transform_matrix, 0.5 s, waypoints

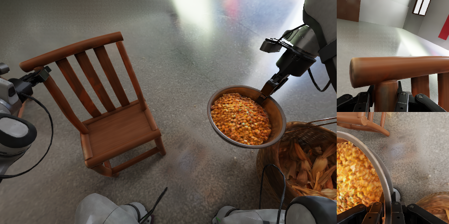R 380 -268 552, -27 33 -90, 58 -69 -43, 11. L 501 550 589, 96 -3 -26, 4 -97 26, 36. Camera 57 8 1003, 52 7 -85, 4 -100 -6
right matrix: 0.766 0.582 -0.273 0.380 0.643 -0.692 0.329 -0.268 0.003 -0.427 -0.904 0.552; gripper: 0.011
left matrix: 0.262 0.042 0.964 0.501 0.257 -0.966 -0.028 0.550 0.930 0.255 -0.264 0.589; gripper: 0.036

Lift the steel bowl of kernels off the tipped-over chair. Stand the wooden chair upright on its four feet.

right matrix: 0.762 0.585 -0.277 0.380 0.647 -0.687 0.331 -0.268 0.003 -0.432 -0.902 0.552; gripper: 0.000
left matrix: 0.268 0.059 0.962 0.505 0.272 -0.962 -0.017 0.548 0.924 0.266 -0.274 0.589; gripper: 0.066
